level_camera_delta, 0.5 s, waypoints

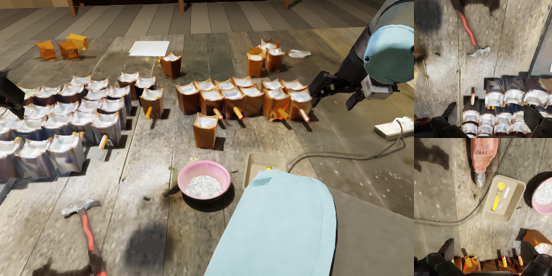R 305 354 576, -10 92 38, -100 -8 -6, 88. L -414 298 448, -5 89 45, -99 0 -12, 87. Camera 713, 0 62 78, 100 0 0

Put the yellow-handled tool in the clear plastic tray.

R499447466512493494499 L500500500500500500501
